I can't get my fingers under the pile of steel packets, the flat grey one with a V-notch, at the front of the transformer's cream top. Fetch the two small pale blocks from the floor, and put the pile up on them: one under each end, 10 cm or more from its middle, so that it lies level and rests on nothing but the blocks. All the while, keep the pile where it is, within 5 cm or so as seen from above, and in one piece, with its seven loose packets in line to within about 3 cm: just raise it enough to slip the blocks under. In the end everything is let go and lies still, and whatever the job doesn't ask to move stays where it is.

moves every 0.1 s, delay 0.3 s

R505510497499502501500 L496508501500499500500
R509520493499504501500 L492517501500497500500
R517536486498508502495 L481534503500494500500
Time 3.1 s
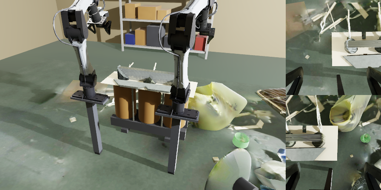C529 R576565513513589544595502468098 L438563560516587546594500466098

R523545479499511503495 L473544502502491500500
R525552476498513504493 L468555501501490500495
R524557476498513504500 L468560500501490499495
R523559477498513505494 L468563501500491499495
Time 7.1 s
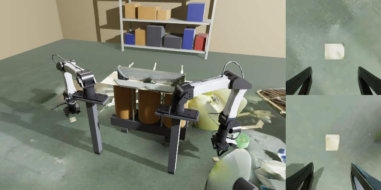C529 R617727471498600500509500400057 L359728574475589538583499556071

hold
hold
hold
R501505500 L500504502
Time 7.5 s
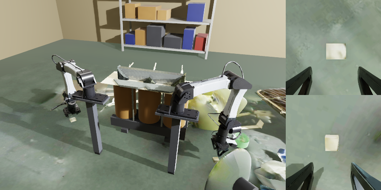C529 R617727470498600500509500400057 L358728574475589538582499557071

R501509501 L499508503
R501516501 L498514506
R500520501 L498518507
R501521502 L498520509
R500520502 L498519509
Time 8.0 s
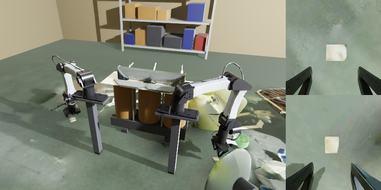C529 R618729471498600500508500400057 L358730574475589538582499557071

R500519502 L498517510
R500519502 L497516511
R499517501 L497514511
R498515501 L498512510
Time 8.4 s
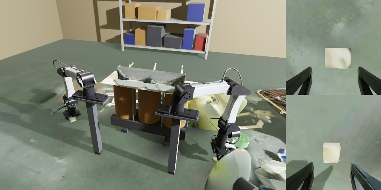C529 R618737471498600500508500400057 L356738576475589537582499558071

R499511501 L500508508
R499508502 L500505507
R500504502500499500495 L501502505500501500495
R500501502500499500495 L501500505500501500495
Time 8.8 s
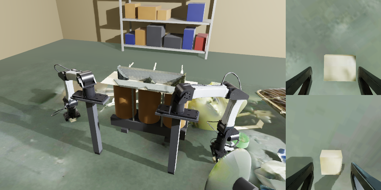C529 R618743471498600500508500400057 L354743578474589537581499558071

R499500501500499500491 L502500505500501500491
R499500501500499500491 L502500505501501501491
R499500501500499500491 L503500504501501500491
R499500501500499500491 L503500503500501500491
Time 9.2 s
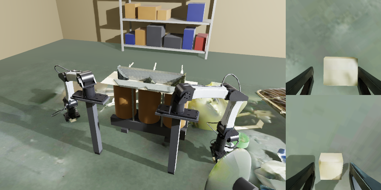C529 R618744471498600500508500400051 L354744579475589537581499558064

R499500501500499500491 L502499504501501501491
R499500501500499500491 L502499504501501501491
R498500501499499500491 L501499503501501500491
R498500501499499500491 L500500501500501500491
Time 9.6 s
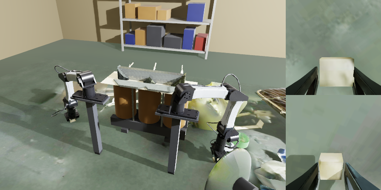C529 R618744471498600500508500400037 L354744579475590537581499558050

R498500500500500501491 L500500501500500500495
R498500499500500501495 L500499501500500500495
R500500500500500500495 L500500501500500500495
R500495501500500500495 L499495502500500500506
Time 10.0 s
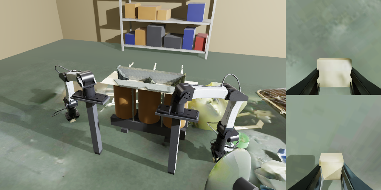C529 R618744471498600500508500400029 L354744579475589537582499558045

R499491501500500500506 L497490504
R499481500 L496480505
R502472500 L496470506
R511460503 L495458507
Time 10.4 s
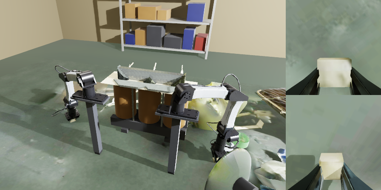C529 R618744471498600500508500400029 L354744579475589537582499558045

R524451507501500495500 L490447512503500502500
R526447509502501494500 L490441514504501503500
R521448509502501495500 L492440513504502503500
R513446510501503496500 L499440508503504503500
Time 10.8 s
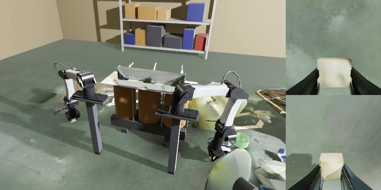C529 R612738469493600498508499400029 L357740576477591534582499558045

R510443511501505497500 L505439505503506503500
R509432516501507497500 L512430503503509503500
R510424518502509496500 L517421503503511502500
R510418520502510495500 L520414504504513502500
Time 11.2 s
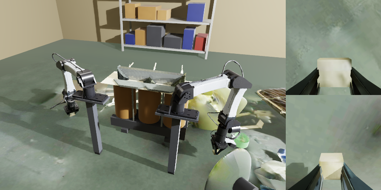C529 R614724470495600498507498400029 L358725576477591535582499557045

R509417521502511495500 L521412505505515503500
R506417521502512495500 L525414502504516502500
R505418520502513495500 L529417498503516501500
R504418519502513495500 L530417496503516501500
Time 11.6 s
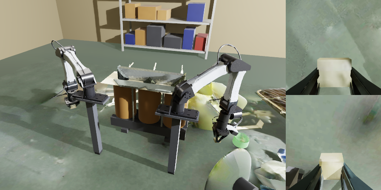C529 R614701474494600497501497400029 L365703573479591537587499550045

R503418519502513495500 L529417496504516501500
R502419519502513495500 L529417496504515502500
R502419520503513494500 L530419496504515502500
R505419522503513493500 L532420495504516502500
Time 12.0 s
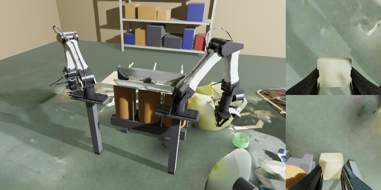C529 R613675479494600497491496401029 L374678570485591539593499538045

R507417525504514492500 L532421494505516502500
R498420528504515492500 L537425491505516501500
R486424529504516492500 L543430488505516501500
R468439531504517492500 L553442484505517501500
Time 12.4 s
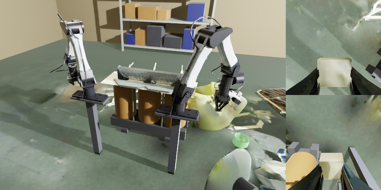C529 R609650482491599495480493402029 L383652567491591540597499525045

R456451532505518492500 L560451482505518501500
R444471530504519494500 L568470477503517500500
R433489523503519497500 L572485474502516499500
R430503517501519500500 L571501471501512499500
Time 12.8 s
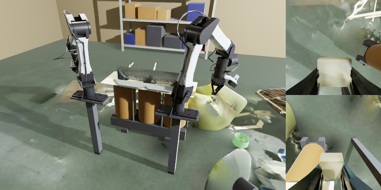C529 R601629491495600496470494405029 L398629563497590543600499509045

R432508516501519500500 L566510469500508499500
R443507514502519499500 L554515471499504500500
R451505512502518499500 L543515475499501500500
R466502508503516499500 L527511482
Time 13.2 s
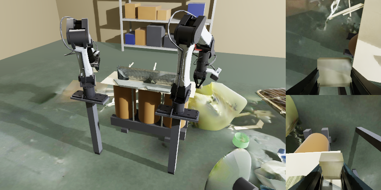C529 R579626500498600496461495408029 L423624556508588546599499485045

R476500506503513499500 L516508488500496500500
R488498502503510500500 L504504494501495500500
R494497501503507500500 L499503496501496500500
R497497500503504500500 L497502497501496501500
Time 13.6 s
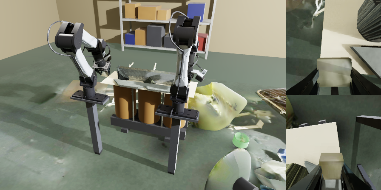C529 R564629504498600495452495413029 L440628548512590543597499476045

R497497499503502500500 L497502497
R497497499 L497502497
R497496500 L497502497
R497496500 L498501497
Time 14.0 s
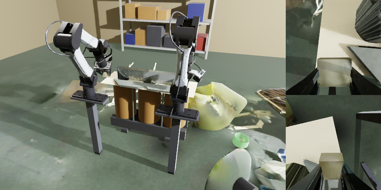C529 R562630505499600495446495416029 L441628548510590543598499479045

R498498500
hold
hold
hold
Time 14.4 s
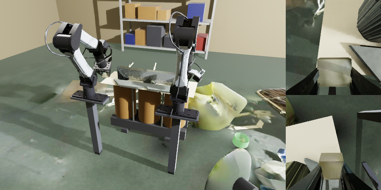C529 R562629505499600497446497416029 L440628547509589544598500481045

hold
hold
hold
hold
R501508503 L501508503
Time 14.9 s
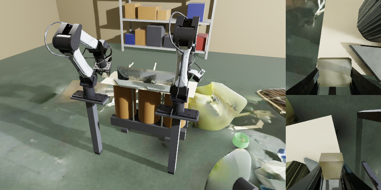C529 R561629505499600497446497416029 L440628547509589544598500481045

R502516505 L502515506
R501520503 L502521504
R500523499496500501500 L501523501
R500522498496500501500 L500520500
R500520498496500501500 L499518499
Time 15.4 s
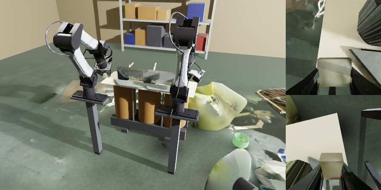C529 R562631507500600501446501416029 L441630549509588546598500481045

R500519497496500501500 L499516499
R499518496496500501500 L499515499
R499513495496500501500 L499511498
R499509495496500501500 L499507498
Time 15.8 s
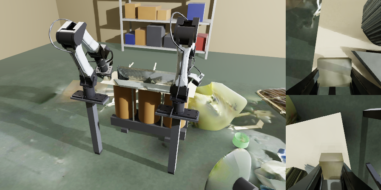C529 R562636508500600501446500416029 L441636550509588546598500481045

R500507497497500501500 L499503499
R500506497497500501500 L499502500
R500506497497500501500 L500502500
R500506497497500501500 L500502499
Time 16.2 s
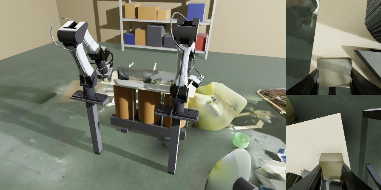C529 R562639507499600500446500416029 L441639549509589545598500481045

R500505497 L500502500
R500502499
R500502499
R500502499
R500502499
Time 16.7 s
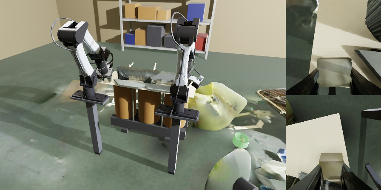C529 R562640507499600499446498416029 L441639549509589545598500481045

R500502499
R499502499
R499502499
R500502499
R500502499
R499502499
R499501499499500500523 L500502500500500500519
R500500499499500500523 L500503500500500500519
R504492498500500500513 L499494498500500500510
R508484498 L499485497
R511482498504500502500 L500477499
R516480503509500504500 L503469506504500499500
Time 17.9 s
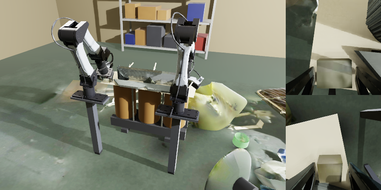C529 R562641506498600496446496416051 L441640549509589544598500481063

R518482504516500513505 L513463508505506500500
R518485502521499521505 L522461505504512502500
R515488501522497524505 L538459501503522506500
R509491502523494524500 L548458499503530508500
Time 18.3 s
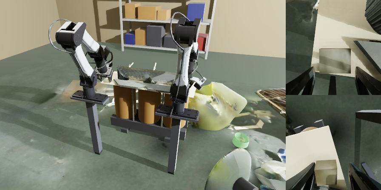C529 R564639503493600496444492418053 L440636546508591540598500480063

R503494503519493520500 L560465495502534510508
R503493505517494515500 L565476489501536511508
R503490509514495508500 L568486485501536512512
R504489510511496503500 L567490483501536512508
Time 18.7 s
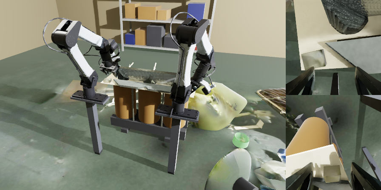C529 R570638500470594513441492419058 L453626543512592536589506455065

R505490510508497500500 L568492484501536512511
R507491509506499499500 L569493483500537512508
R508491508504500498500 L570494483500537512512
R508491507504500498500 L570495482499538511508
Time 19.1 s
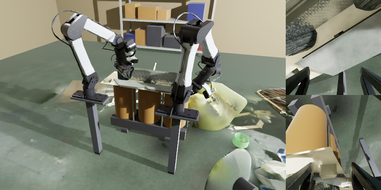C529 R569639500458589520446493416058 L476623536513595528562514423080

R507493506503500498500 L570498483499539511508
R504495504 L570501483498540511500
R503496502 L563505485498537509500
R502497501 L557507486497534508500
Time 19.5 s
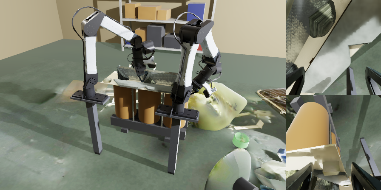C529 R570637501458588522446496416058 L500624529509597521525518405094

R501498501 L541505489497527506500
R501498501 L533503492498521503500
R501498501 L518499494498514501500
L511496496498509500500
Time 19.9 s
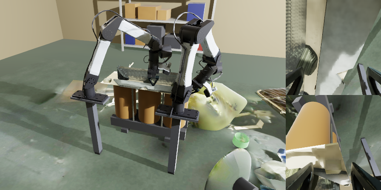C529 R571637501459588523446497416058 L519628525503598517488517402097

L506495497498505500500
L506496497498504499500
L505497497498503499500
L504497497498503500500
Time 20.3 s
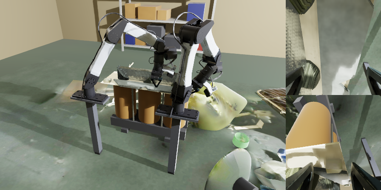C529 R571636502459588523446497416058 L525629524502599517476517404097

L504497497498502500500
L503498498
L501500498
hold
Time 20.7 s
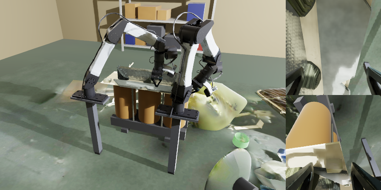C529 R571636502459588523446498416058 L525628524503599516474516405097

hold
hold
hold
hold
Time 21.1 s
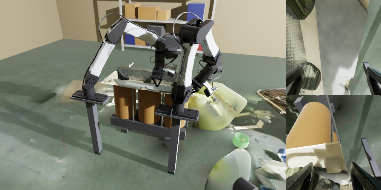C529 R571636502459588523446498416058 L526628523503599515473515405097

L500506498500501500500
L500512496
L498517495500502500500
L496521495
L493523497499502503500
L493521498
L494521500
L494520501
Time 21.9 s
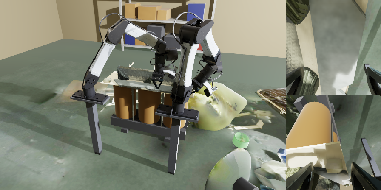C529 R571636502459588523446498416058 L527631522505599515472516405097

L495520502
L494521502
L494520502
L493520502
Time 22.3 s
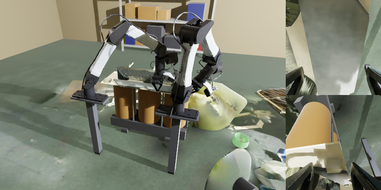C529 R571636502459588523446498416058 L527636522504599515470515406097

L493515501
L492511501
L493508501
L494507501
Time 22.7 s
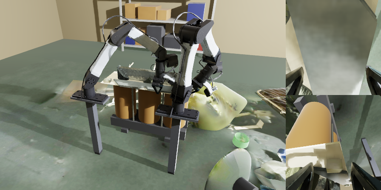C529 R571636502459588523446498416058 L528640522504599514469515406097

L494507501
L494507501
L494505501
L496503502
L496503502
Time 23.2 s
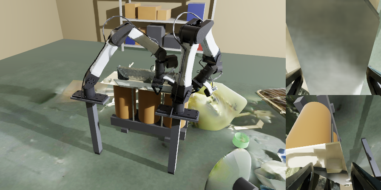C529 R571636502459588523446498416058 L527642522503599514469515406097

L496503502
L496503502
L496503501
L496503501
L496503501
L496502501
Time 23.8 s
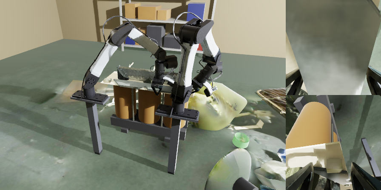C529 R571636502459588523446498416058 L527642522503599514469515406097

L496503501
L496502501
L496502500500500501489
L495501499500500501489
L494501496499501501487
L493500492498502501491
L494500491497502501488
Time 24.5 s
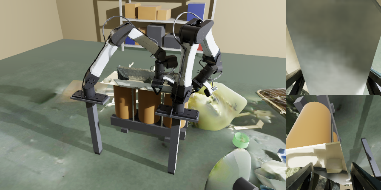C529 R571636502459588523446498416058 L527642523504599516470516406090

L495500491497502502491
L495500491497502502460
L496500492498502502460
L496499492497502502460
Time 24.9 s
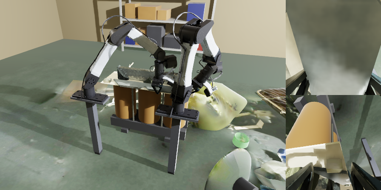C529 R571636502459588523446498416058 L527642523505598517469518406076

L496498492497502502490
L496496493496502502490
L497494493495502502490
L497490492495502502490
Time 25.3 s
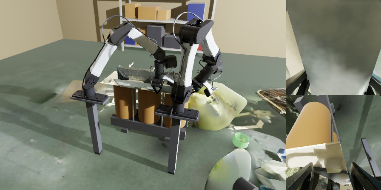C529 R571636502459588523446498416058 L527642523505598517469518406075

L499486492495502502490
L500482493496501501490
L503478495
L505477498
L508475501
L510475504502498497490
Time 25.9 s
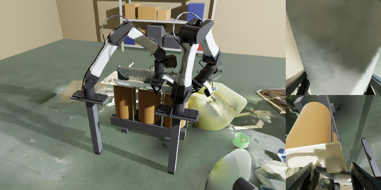C529 R571636502459588523446498416058 L525641521502599513467513407075

L512475506502497496490
L512476507503497495490
L513476508503496495490
L512476508503496495490
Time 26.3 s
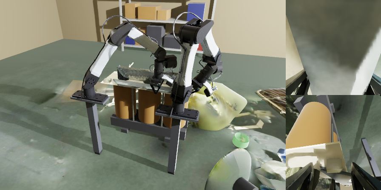C529 R571636502459588523446498416058 L524641520500599510465509407075

L513476508503496495490
L512476508503496494490
L513476508503496494490
L512476507503496494490
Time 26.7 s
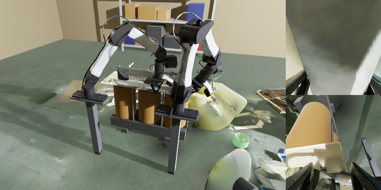C529 R571636502459588523446498416058 L524641520499599510465509407075

L513477508504496494490
L515478509505496493490
L515480509505496492490
L513483507504498493490
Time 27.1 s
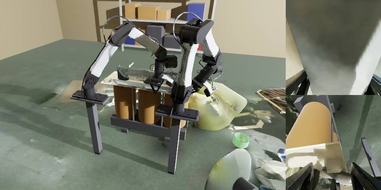C529 R571636502459588523446498416058 L523640519497600508465506407075

L510485504503500494490
L509487502502500495490
L507487501502501495490
L506488501501501496490
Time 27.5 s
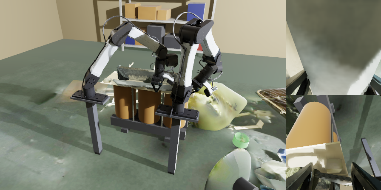C529 R571636502459588523446498416058 L525639521498599510469509406075

L505489500501501496490
L505489500501502496490
L504490500501502497490
L503494500
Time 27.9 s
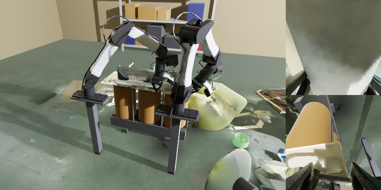C529 R571636502459588523446498416058 L525638521499599511470510405075

L501498500
hold
hold
hold
